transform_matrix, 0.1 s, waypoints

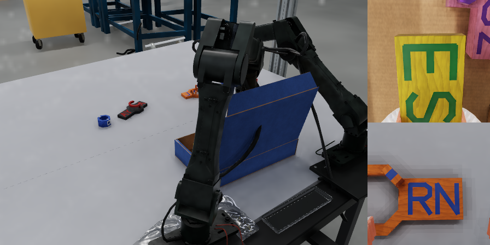R 606 -224 56, 50 -3 -86, -6 -100 0, 83. L 197 -35 98, -1 -9 -100, -100 1 1, 40. Camera -404 589 625, 71 -48 -51, -56 -83 0
right matrix: 0.862 -0.061 0.503 0.606 -0.050 -0.998 -0.035 -0.224 0.504 0.005 -0.864 0.056; gripper: 0.083
left matrix: -0.011 -1.000 -0.015 0.197 -0.995 0.013 -0.094 -0.035 0.094 0.013 -0.995 0.098; gripper: 0.040

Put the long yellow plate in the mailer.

right matrix: 0.864 -0.052 0.502 0.606 -0.048 -0.999 -0.021 -0.224 0.502 -0.006 -0.865 0.056; gripper: 0.084
left matrix: -0.046 -0.999 -0.005 0.185 -0.990 0.046 -0.137 -0.043 0.137 -0.001 -0.991 0.112; gripper: 0.029
